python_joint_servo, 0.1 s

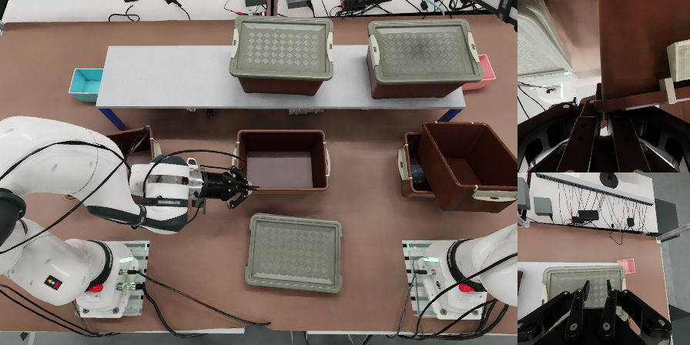R joints 35 4 -21 -97 -17 112 18, 638 -434 427, 26 -24 -94, -2 -97 24, 39. L joints -30 5 -25 -155 -141 137 -3, 214 66 133, 6 -87 -49, 99 -2 15, 4. Camera -43 32 1036, 32 2 -95, 0 -100 -3
right.servo_j([0.615, 0.073, -0.368, -1.692, -0.295, 1.963, 0.322])
right.gripper.move(0.039)
left.servo_j([-0.521, 0.085, -0.432, -2.704, -2.457, 2.396, -0.053])
left.gripper.move(0.004)

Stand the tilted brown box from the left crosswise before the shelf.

right.servo_j([0.656, -0.086, -0.308, -1.917, -0.341, 1.932, 0.458])
right.gripper.move(0.040)
left.servo_j([-0.518, 0.135, -0.423, -2.696, -2.468, 2.357, -0.010])
left.gripper.move(0.000)
